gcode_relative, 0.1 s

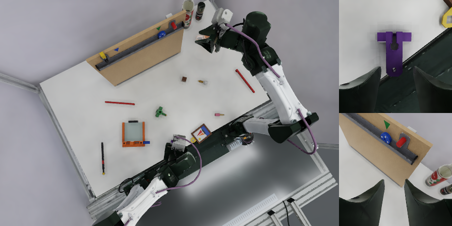R 428 -227 346, 78 58 -23, 61 -78 14, 32. L 68 69 41, 39 -35 -85, -64 -77 2, 54. Camera 166 55 958, 10 -6 -99, -49 -87 1

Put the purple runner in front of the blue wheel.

T1 G91 G1 X0.0 Y0.0 Z0.0 A0.0 B0.0 C0.0 S32.4
T2 G91 G1 X0.6 Y-0.5 Z-2.3 A0.0 B0.0 C0.0 S54.4
